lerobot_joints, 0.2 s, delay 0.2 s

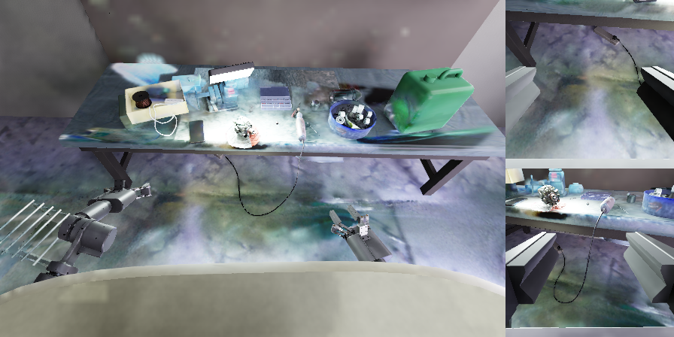R joints -105 57 60 -73 35 -33 -6, 500 -333 118, 94 26 -21, 27 -96 1, 58. L joints -81 -90 105 -101 18 45 -23, 605 412 136, 75 0 -66, 2 -100 2, 78. Torso joints 97. Base. Camera 119 2 896, 59 -3 -80, -2 -100 1
{"right_j1.pos": -105.4, "right_j2.pos": 57.3, "right_j3.pos": 60.0, "right_j4.pos": -73.2, "right_j5.pos": 35.2, "right_j6.pos": -33.1, "right_j7.pos": -6.5, "right_grip.pos": 74, "left_j1.pos": -80.5, "left_j2.pos": -89.7, "left_j3.pos": 104.6, "left_j4.pos": -100.7, "left_j5.pos": 17.8, "left_j6.pos": 44.8, "left_j7.pos": -22.5, "left_grip.pos": 100, "t1.pos": 96.5, "forward.pos": 0.0, "left.pos": 0.0, "turn_left.pos": 0.0}

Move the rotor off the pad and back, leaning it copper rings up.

{"right_j1.pos": -105.4, "right_j2.pos": 57.4, "right_j3.pos": 59.9, "right_j4.pos": -72.7, "right_j5.pos": 35.1, "right_j6.pos": -33.3, "right_j7.pos": -6.3, "right_grip.pos": 77, "left_j1.pos": -80.5, "left_j2.pos": -89.7, "left_j3.pos": 104.6, "left_j4.pos": -100.3, "left_j5.pos": 17.8, "left_j6.pos": 44.5, "left_j7.pos": -22.5, "left_grip.pos": 100, "t1.pos": 79.2, "forward.pos": 0.0, "left.pos": 0.0, "turn_left.pos": 0.0}
